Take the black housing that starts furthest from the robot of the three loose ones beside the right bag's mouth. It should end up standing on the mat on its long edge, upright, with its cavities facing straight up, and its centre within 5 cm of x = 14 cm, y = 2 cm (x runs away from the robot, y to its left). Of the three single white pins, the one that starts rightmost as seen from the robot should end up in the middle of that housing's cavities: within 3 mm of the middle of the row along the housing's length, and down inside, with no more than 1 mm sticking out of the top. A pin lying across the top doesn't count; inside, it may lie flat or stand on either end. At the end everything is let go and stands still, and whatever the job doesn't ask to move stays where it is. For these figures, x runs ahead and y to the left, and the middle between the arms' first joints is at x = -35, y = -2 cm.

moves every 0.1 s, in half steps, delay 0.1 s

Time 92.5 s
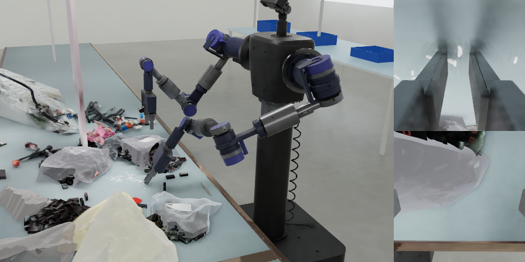C520 R438692798499600499465501594090e490676826 L443718686446584493513500401015e521632614

L504502499
L504502499
L504502501
hold
hold
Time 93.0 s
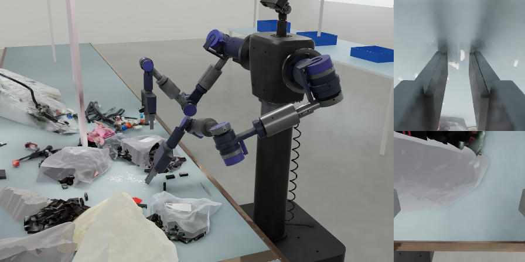C520 R438692798499600499465501594090e490676826 L444718686447584494512500401015e521632614

L501504498
L499506497499500497500
L500502500
L500500500500500500500
L500500500500500500500
L502496505
L502494507
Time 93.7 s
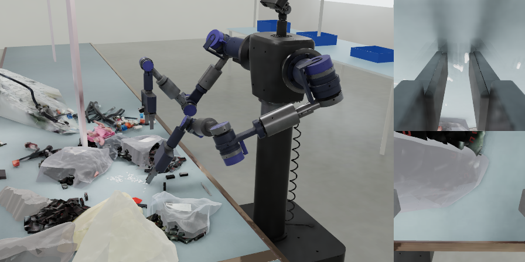C520 R438692798499600499465501594090e490676826 L445718687447585494512500401015e521632614

hold
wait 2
L499492497
L497484497499498502500
L496490499
L496496501501496503500
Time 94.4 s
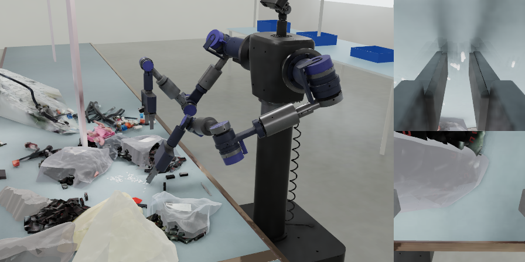C520 R438692798499600499465501594090e490676826 L445717687448585493513500401015e521632614

L496498501
L498502499
L498502499
L498504499
L500504500
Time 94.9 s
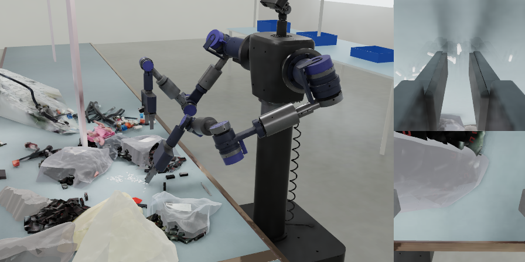C520 R438692798499600499465501594090e490676826 L444716686447584492515500401015e521632614

hold
hold
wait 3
L500504500
L500504500
L500502500
